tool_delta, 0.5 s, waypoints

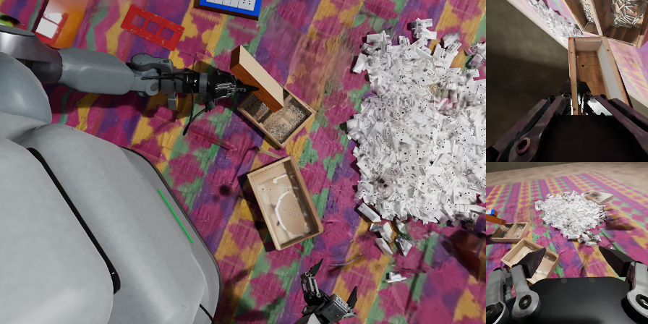R 233 1003 -188, 52 60 61, 77 -1 -64, 101. L 34 1074 284, 100 5 -8, 3 60 80, 10. Camera 1233, 0 100 8, 100 0 0

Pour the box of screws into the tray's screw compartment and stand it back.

L505506493504496504490
